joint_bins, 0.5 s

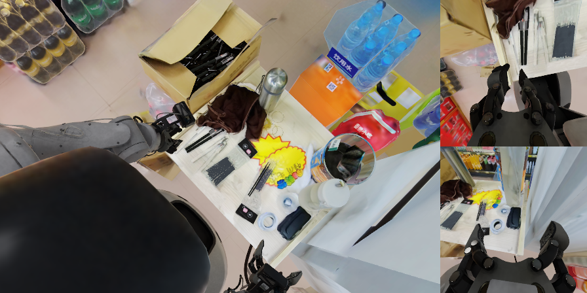R joints -137 -67 85 -113 -75 7 -21, 255 -242 132, 96 13 -26, 13 -99 -2, 121. L joints 104 -51 -65 -125 65 25 -58, 269 213 93, 41 -9 -91, -22 -98 -1, 17. Camera 217 -46 1083, 13 15 -98, 72 -70 -1

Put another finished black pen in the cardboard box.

128 128 128 128 128 128 128 255 92 104 148 162 137 125 115 37
